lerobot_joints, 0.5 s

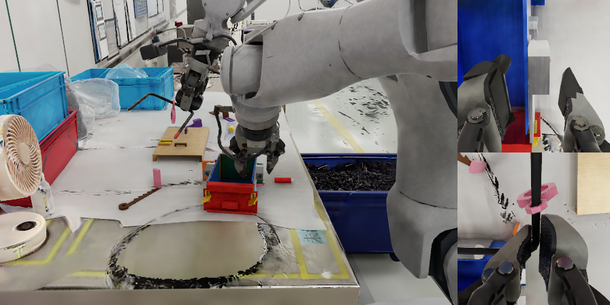R joints 57 -95 -60 -80 96 39 30, 528 -67 162, 38 -6 -92, -15 -99 0, 6. L joints -23 -46 24 -104 10 -40 -36, 375 69 76, -7 -50 -86, -99 14 -1, 36. Camera 447 791 400, -2 -93 -38, -100 2 0
{"right_j1.pos": 57.0, "right_j2.pos": -94.8, "right_j3.pos": -59.6, "right_j4.pos": -80.4, "right_j5.pos": 95.8, "right_j6.pos": 39.4, "right_j7.pos": 30.2, "right_grip.pos": 5, "left_j1.pos": -22.7, "left_j2.pos": -45.8, "left_j3.pos": 23.9, "left_j4.pos": -103.7, "left_j5.pos": 9.8, "left_j6.pos": -39.9, "left_j7.pos": -35.5, "left_grip.pos": 30}

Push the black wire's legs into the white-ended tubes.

{"right_j1.pos": 63.4, "right_j2.pos": -89.5, "right_j3.pos": -59.8, "right_j4.pos": -95.1, "right_j5.pos": 100.0, "right_j6.pos": 37.7, "right_j7.pos": 22.9, "right_grip.pos": 0, "left_j1.pos": -20.2, "left_j2.pos": -47.9, "left_j3.pos": 24.1, "left_j4.pos": -102.9, "left_j5.pos": 11.6, "left_j6.pos": -38.1, "left_j7.pos": -34.3, "left_grip.pos": 30}
